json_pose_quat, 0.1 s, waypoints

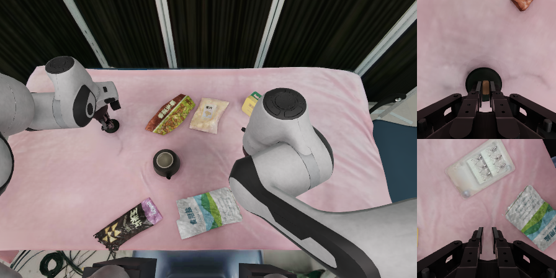R 368 -149 188, 0 0 -100, -87 49 0, 14. L 539 349 44, 0 0 -100, -90 -44 0, 10. Camera 155 -34 851, 39 1 -92, 5 -100 1
{"right": {"position": [0.368, -0.149, 0.188], "rotation": [0.002, -0.504, 0.863, 0.000], "gripper": 0.014}, "left": {"position": [0.539, 0.349, 0.044], "rotation": [0.001, -0.849, 0.529, -0.001], "gripper": 0.010}}

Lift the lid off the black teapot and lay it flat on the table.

{"right": {"position": [0.367, -0.149, 0.188], "rotation": [0.001, -0.507, 0.862, -0.002]}, "left": {"position": [0.538, 0.350, 0.045], "rotation": [0.001, -0.852, 0.523, 0.002], "gripper": 0.032}}
